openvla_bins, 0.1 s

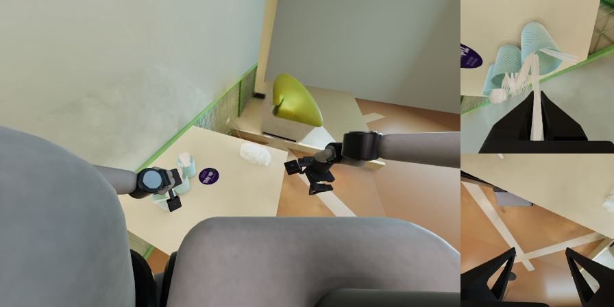R 294 110 523, -1 70 71, -1 -71 70, 90. L -278 125 574, -48 28 83, -79 28 -55, 12. Base. Camera 682, 1 -69 -72

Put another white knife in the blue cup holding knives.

128 128 128 128 128 128 254 127 137 133 128 128 128 27 128 128 128
